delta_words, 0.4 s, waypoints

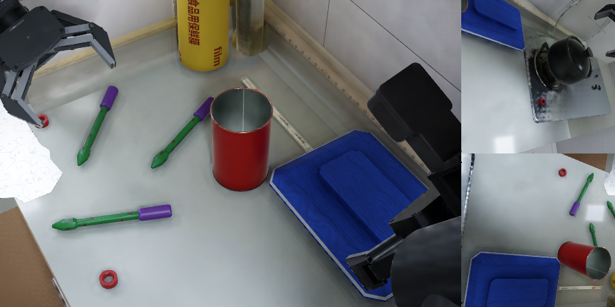R 154 549 365, -29 86 41, 76 -5 64, 107. L -176 583 580, 66 54 -52, -73 30 -62, 107. Camera 829, 0 76 65, 100 0 0

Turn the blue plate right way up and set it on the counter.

R right 10 down 42 away 47 tipaway 0 L near 1 tipaway 0
